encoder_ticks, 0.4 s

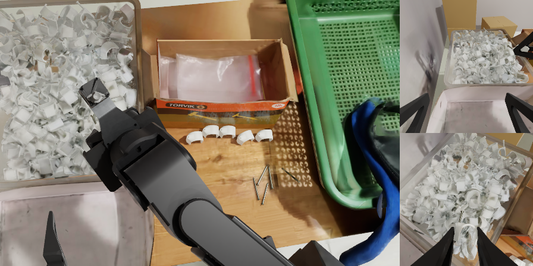R joints -43 -4 47 -70 -26 -13 59, 562 114 135, 58 40 -72, 56 -83 0, 29. L joints -2 -6 3 114 5 0 -42, 438 241 144, 93 2 -36, 1 -100 -3, 99. Camera 373 56 709, 29 -12 -95, -10 -99 9
1557,1997,2587,1251,1755,1900,2716,29,2020,1979,2079,3341,2105,2043,1567,99

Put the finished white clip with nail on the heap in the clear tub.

1513,1955,2609,1367,1725,1941,2664,19,2020,1979,2079,3341,2105,2043,1567,99
